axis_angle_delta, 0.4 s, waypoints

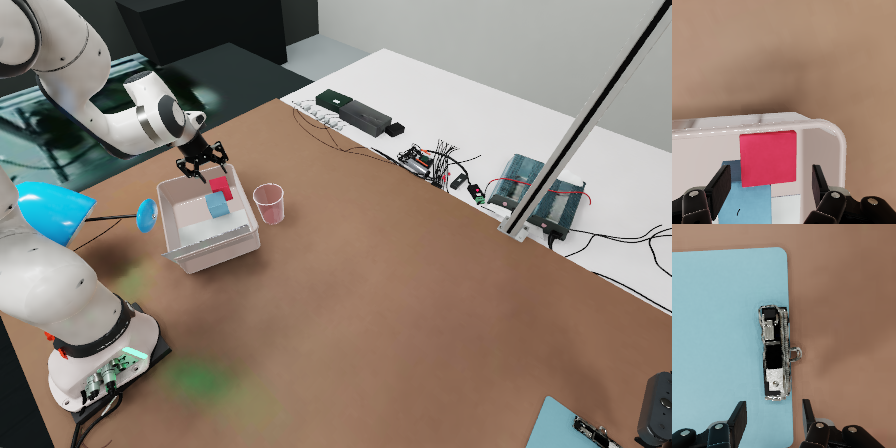R 574 -395 50, -1 0 -100, 100 3 -1, 51. L 431 790 101, 19 -8 -98, 91 -36 21, 69. Camera 155 -2 772, 46 43 -77, 69 -72 0

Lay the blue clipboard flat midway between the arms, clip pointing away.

right position: 0.7 0.2 -0.4; rotation: -0.27 -0.74 0.62 0.9; gripper: 5.1
left position: 0.4 0.4 -0.3; rotation: 0.25 -0.89 -0.38 1.0; gripper: 6.9
